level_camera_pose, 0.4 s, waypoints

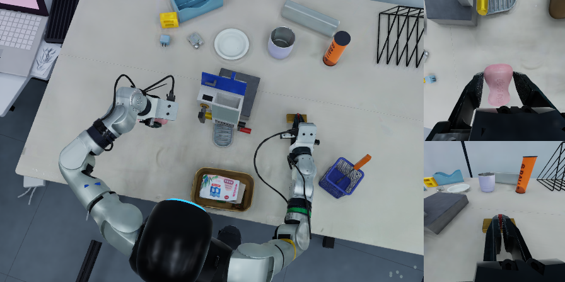R 244 1075 389, 2 21 98, 100 3 -3, 5. L -143 1022 377, 33 94 12, -16 18 -97, 47. Camera 1130, 0 96 28, 100 0 0
R561769347502521598600503497005 L464756344533594512484518403047

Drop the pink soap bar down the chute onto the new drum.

R561769347502521598600503498000 L469733349559570541520536409035
